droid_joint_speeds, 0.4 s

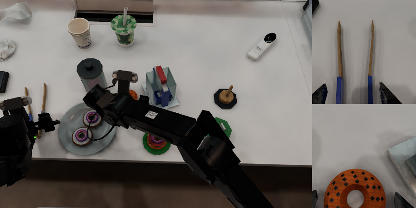R joints 55 142 112 -34 39 54, 415 80 12, 70 -11 -71, -15 -99 0, 82. L joints 5 79 15 31 -8 -6, 327 365 40, 80 23 -55, 27 -96 0, 57. Camera 8 -6 737, 47 -1 -88, 1 -100 2

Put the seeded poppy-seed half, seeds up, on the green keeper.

[0.00, 0.00, -0.01, 0.02, -0.01, 0.00, 0.32, 0.00, 0.00, 0.00, -0.02, 0.00, -0.01, 0.36]
